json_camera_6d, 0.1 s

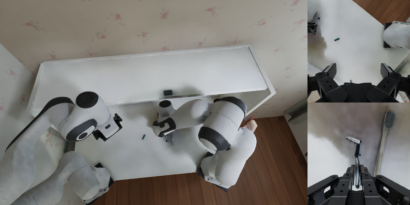R 87 225 1239, 6 67 74, 99 -11 1, 10. L -214 141 851, 1 46 89, -75 59 -30, 85. Camera 1247, -2 -47 -88
{"right": {"position": [0.087, 0.225, 1.239], "rotation": [-0.092, -0.735, 0.672, 0.994, -0.111, 0.014], "gripper": 0.010}, "left": {"position": [-0.214, 0.141, 0.851], "rotation": [0.658, 0.664, -0.355, -0.753, 0.587, -0.297], "gripper": 0.085}}

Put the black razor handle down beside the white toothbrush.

{"right": {"position": [0.089, 0.230, 1.249], "rotation": [-0.087, -0.748, 0.658, 0.995, -0.095, 0.023], "gripper": 0.000}, "left": {"position": [-0.214, 0.141, 0.850], "rotation": [0.658, 0.665, -0.354, -0.753, 0.587, -0.297], "gripper": 0.085}}
